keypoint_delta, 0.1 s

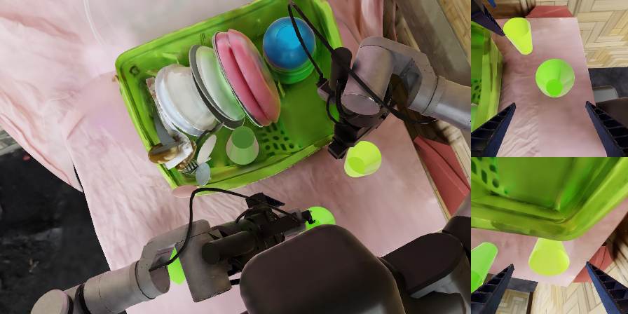R 264 1137 299, 8 99 -11, 75 2 66, 103. L 112 1103 105, 64 73 25, 35 1 -94, 101. Camera 1278, 0 97 22, 100 0 0

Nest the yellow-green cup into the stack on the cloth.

R500504496505499497507498495 L473492494502500497498499505
